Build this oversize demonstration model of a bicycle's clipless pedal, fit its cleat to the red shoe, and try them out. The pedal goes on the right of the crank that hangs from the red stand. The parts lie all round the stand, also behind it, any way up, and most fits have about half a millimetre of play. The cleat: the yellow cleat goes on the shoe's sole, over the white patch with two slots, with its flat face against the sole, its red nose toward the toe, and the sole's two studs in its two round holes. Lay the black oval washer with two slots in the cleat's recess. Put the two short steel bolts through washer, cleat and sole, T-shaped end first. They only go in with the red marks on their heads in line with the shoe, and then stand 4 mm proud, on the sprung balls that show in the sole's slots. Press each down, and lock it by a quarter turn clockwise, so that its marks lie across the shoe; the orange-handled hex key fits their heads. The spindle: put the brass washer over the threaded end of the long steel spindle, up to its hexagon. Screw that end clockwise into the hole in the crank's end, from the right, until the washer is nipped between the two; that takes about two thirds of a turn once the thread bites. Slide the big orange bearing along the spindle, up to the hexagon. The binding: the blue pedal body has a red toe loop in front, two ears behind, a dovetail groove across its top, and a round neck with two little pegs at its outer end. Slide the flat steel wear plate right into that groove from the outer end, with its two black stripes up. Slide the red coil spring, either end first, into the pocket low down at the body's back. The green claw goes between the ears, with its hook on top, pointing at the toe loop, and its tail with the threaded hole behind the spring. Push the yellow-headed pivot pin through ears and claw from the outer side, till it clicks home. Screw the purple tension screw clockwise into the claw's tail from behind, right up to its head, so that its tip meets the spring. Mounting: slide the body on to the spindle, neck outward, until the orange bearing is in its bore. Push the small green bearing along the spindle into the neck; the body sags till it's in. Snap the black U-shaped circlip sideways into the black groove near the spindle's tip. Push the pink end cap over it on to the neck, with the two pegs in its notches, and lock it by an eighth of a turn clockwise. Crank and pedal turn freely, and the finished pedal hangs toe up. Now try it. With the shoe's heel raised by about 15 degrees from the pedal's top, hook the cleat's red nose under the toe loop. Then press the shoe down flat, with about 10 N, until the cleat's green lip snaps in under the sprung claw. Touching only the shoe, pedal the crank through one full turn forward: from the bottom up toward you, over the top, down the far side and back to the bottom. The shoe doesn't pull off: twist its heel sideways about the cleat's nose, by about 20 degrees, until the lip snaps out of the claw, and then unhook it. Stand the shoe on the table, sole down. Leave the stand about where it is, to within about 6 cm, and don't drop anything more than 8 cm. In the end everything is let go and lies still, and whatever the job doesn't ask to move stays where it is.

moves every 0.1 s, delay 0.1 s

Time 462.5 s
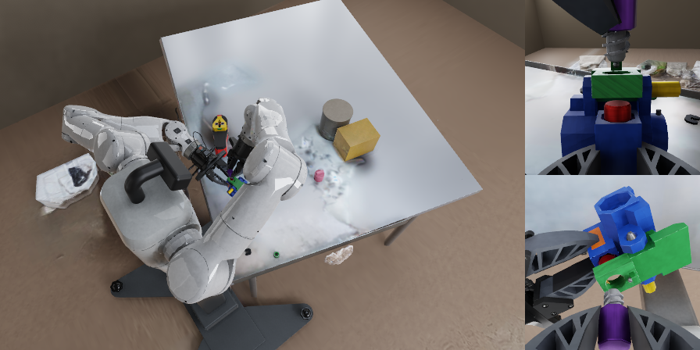C560 R468752397458588476552502415019e503658345 L468773399576525440438504422025e348720424

R499503501
R499504501
R500504500
R500503500
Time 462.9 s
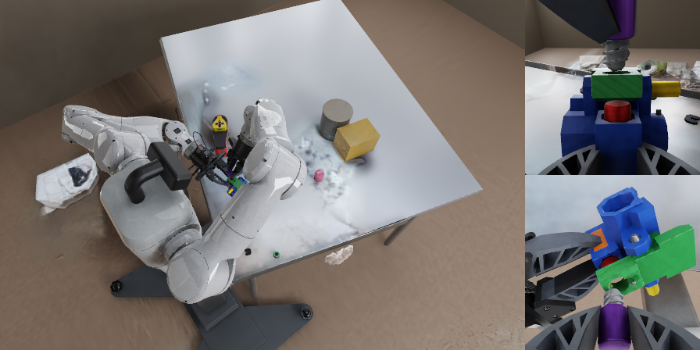C560 R467753398458588476552502415019e503659345 L468773399576525440438504422025e348720424

R500503500
R499504500
R499504500
R500504500
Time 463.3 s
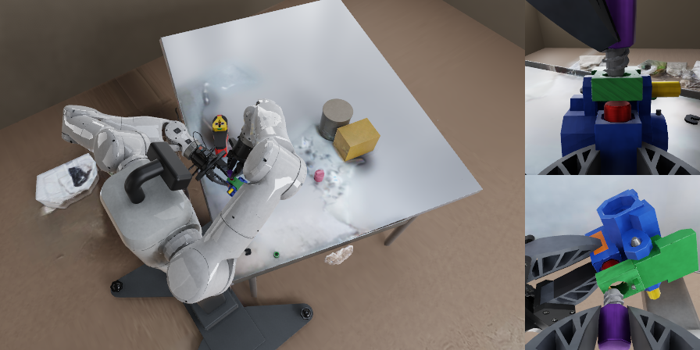C560 R467754398458588477552502415019e503659345 L468773399576525440438504422025e348720424

R500504500
R500504500
R500504500
R500504500
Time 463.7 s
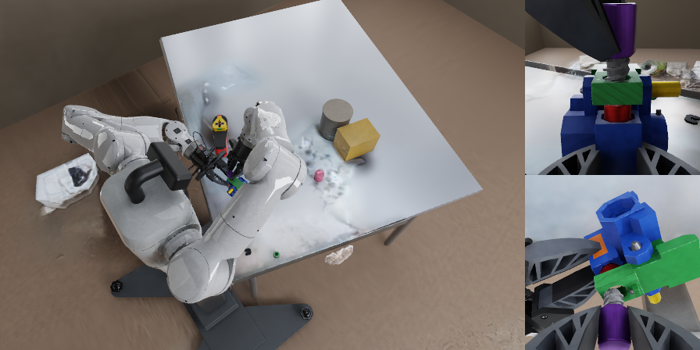C560 R467756398458588477552502414019e503660346 L468773399576525440438504422025e348720424

R500504500
R500504500
R499503501
R499503501
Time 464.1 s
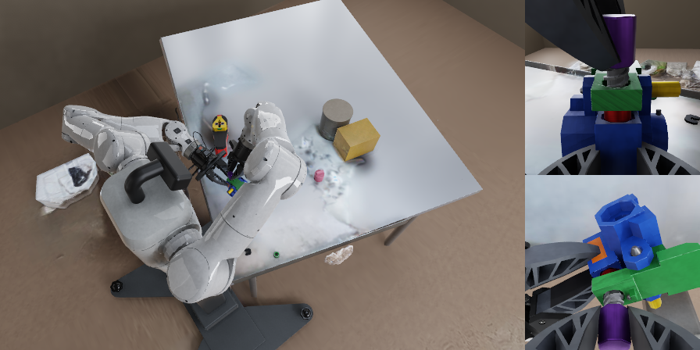C560 R467757398458588476552502414019e503660346 L468773399576525440438504422025e348720424

R500503500
R500503500
R500504500
R500504500
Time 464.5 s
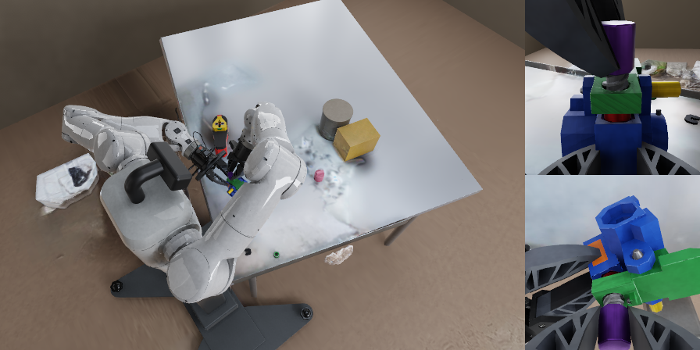C560 R467758398458588477552502414019e503661347 L468773399576525440438504422025e348720424

R500503500
R500502500
R500502500
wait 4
R500501500500500500518
R500501500500500500518
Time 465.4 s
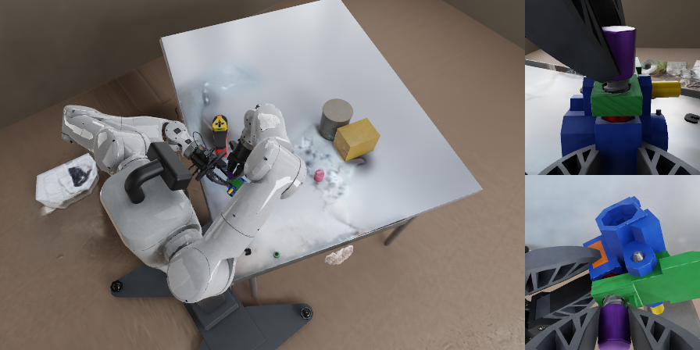C560 R467759398458588477552502415020e503662347 L468773399576525440438504422025e348720424

R500500499500500500514
hold
hold
hold
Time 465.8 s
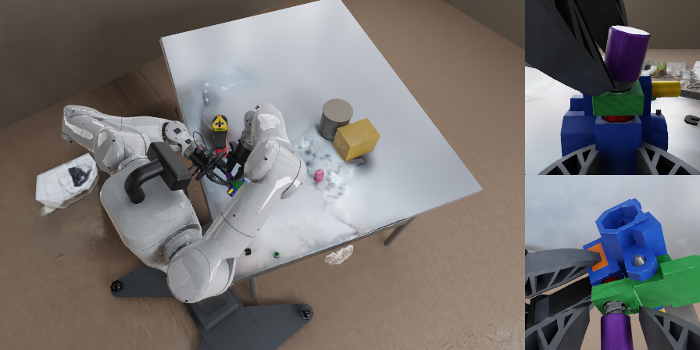C560 R467759398458588476552502415035e503662347 L468773399576525440438504422025e348720424

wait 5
R502496502
R504491503
R509481506
R513474508
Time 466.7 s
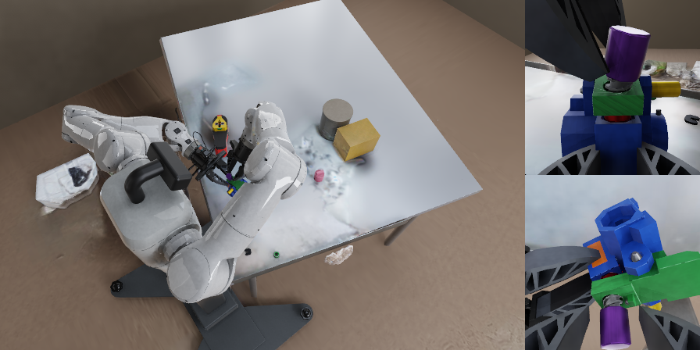C560 R469756398458588476552501415035e503661346 L468773399576525440438504422025e348720424

R515470510
R515469510
R510478507505500497507e489482494
R505488504508499494507e485475490
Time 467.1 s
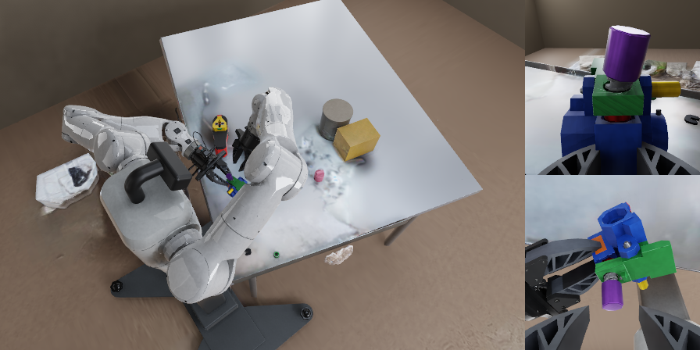C560 R474746401458588476552501415035e503659345 L468773399576525440438504422025e348720424

R501499495507498491500
R497506493507499492500
R496507492507499493500
R498505494504499495500
